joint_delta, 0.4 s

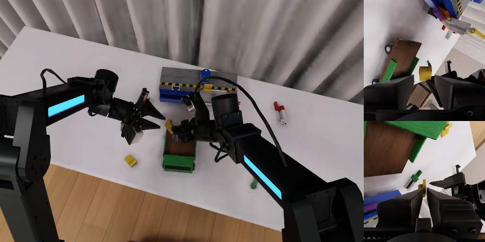R joints 26 123 74 -5 -39 9, 387 71 116, 12 78 -61, -56 56 61, 5. L joints 2 127 78 -38 62 150, 402 122 116, 6 -88 -47, 50 -38 78, 32. Camera 149 6 763, 38 7 -92, 20 -98 0

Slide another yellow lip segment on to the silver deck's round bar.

R500500500500500500495 L512492506478501521501
